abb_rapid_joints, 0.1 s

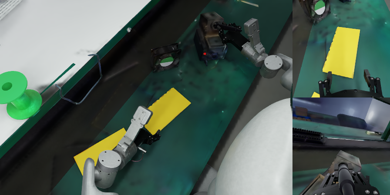R joints -45 21 30 -101 21 -18 -2, 325 -556 175, 93 -36 -2, -34 -89 29, 20. L joints -33 41 62 -101 -26 22 -40, 340 -34 107, 5 -81 -59, -100 -6 0, 70. Camera 173 215 867, 28 -40 -87, -82 -57 0
T_ROB_R: MoveAbsJ [-45.0,21.3,30.2,-101.3,21.1,-18.4,-2.5], vmax, fine, tool0;
T_ROB_R: g_MoveTo 19.9;
T_ROB_L: MoveAbsJ [-33.0,40.6,62.0,-100.8,-25.8,22.3,-39.7], vmax, fine, tool0;
T_ROB_L: g_MoveTo 70.1;

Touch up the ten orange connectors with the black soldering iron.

T_ROB_R: MoveAbsJ [-43.9,21.9,29.9,-100.2,21.1,-18.5,-2.3], vmax, fine, tool0;
T_ROB_R: g_MoveTo 0.0;
T_ROB_L: g_MoveTo 70.6;
